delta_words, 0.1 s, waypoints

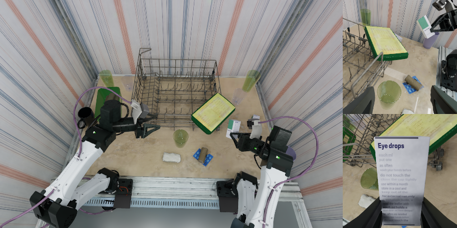R 275 709 341, -45 55 70, 87 44 21, 36. L -66 645 369, 92 29 26, 32 -21 -92, 57. Camera 952, 0 84 54, 100 0 0

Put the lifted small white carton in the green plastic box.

R left 22 up 32 away 5 tipaway 11 ccw 1 tipleft 8 close 3 L right 38 up 30 near 4 tipaway 9 cw 7 tipright 8 close 1
